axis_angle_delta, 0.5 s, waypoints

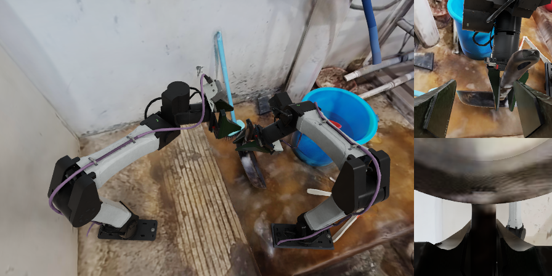R 242 -65 221, -14 73 -66, -97 -22 -4, 24. L 281 -37 325, 25 -97 -7, -97 -25 5, 77. Camera -165 46 877, 55 0 -84, 3 -100 2

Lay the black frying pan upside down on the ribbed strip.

right position: 1.1 0.4 3.8; rotation: 0.75 0.45 -0.48 9.0; gripper: 0.0
left position: -2.2 -1.6 1.9; rotation: -0.56 -0.43 -0.71 7.8; gripper: 7.6
